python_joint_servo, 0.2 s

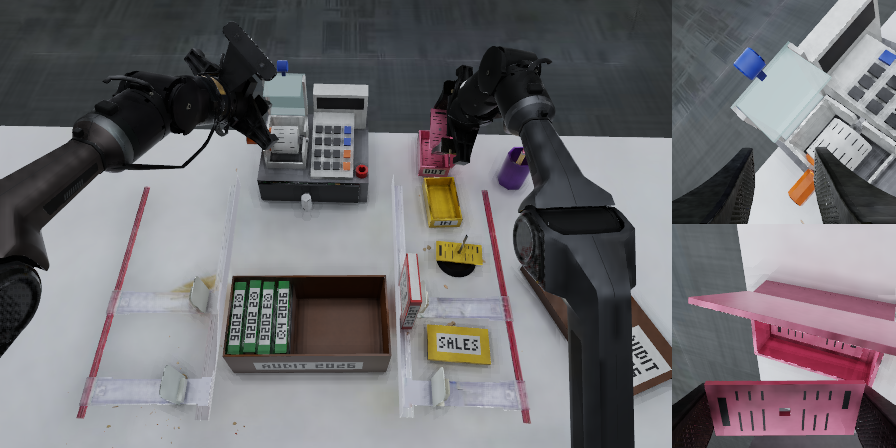R joints 3 149 -139 12 61 90, 598 -227 85, 41 28 -87, -91 7 -41, 73. L joints -20 115 -97 -6 24 35, 544 79 207, 72 -28 -63, -63 -65 -43, 32. Camera 13 -38 692, 54 0 -84, 0 -100 0
right.servo_j([0.061, 2.609, -2.431, 0.213, 1.057, 1.577])
right.gripper.move(0.073)
left.servo_j([-0.350, 2.014, -1.685, -0.112, 0.411, 0.608])
left.gripper.move(0.032)

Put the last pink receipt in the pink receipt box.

right.gripper.move(0.063)
left.servo_j([-0.301, 2.060, -1.760, -0.244, 0.530, 0.943])
